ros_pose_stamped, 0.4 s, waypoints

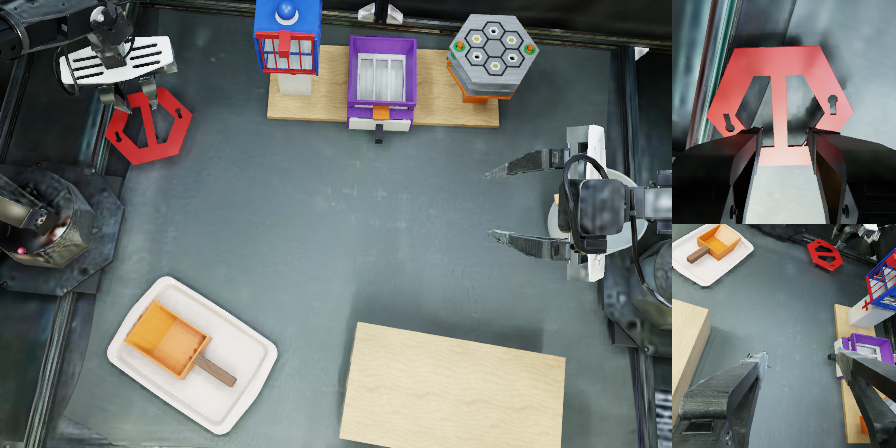R 8 -137 295, 10 81 -57, 94 12 33, 52. L 191 355 85, 0 -1 -100, 33 -94 1, 30. Camera -225 24 916, 29 2 -96, 10 -99 1
right_pose: {position: {x: 0.0080, y: -0.1372, z: 0.2951}, orientation: {x: -0.528, y: -0.712, z: -0.402, w: 0.230}}
right_gripper: {position: 0.0519}
left_pose: {position: {x: 0.1914, y: 0.3553, z: 0.0848}, orientation: {x: 0.985, y: 0.170, z: 0.000, w: 0.003}}
left_gripper: {position: 0.0295}

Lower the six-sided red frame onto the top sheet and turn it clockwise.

right_pose: {position: {x: 0.0067, y: -0.1290, z: 0.3030}, orientation: {x: -0.525, y: -0.709, z: -0.408, w: 0.236}}
right_gripper: {position: 0.0522}
left_pose: {position: {x: 0.1884, y: 0.3590, z: 0.0673}, orientation: {x: 0.984, y: 0.179, z: -0.004, w: -0.001}}
left_gripper: {position: 0.0299}
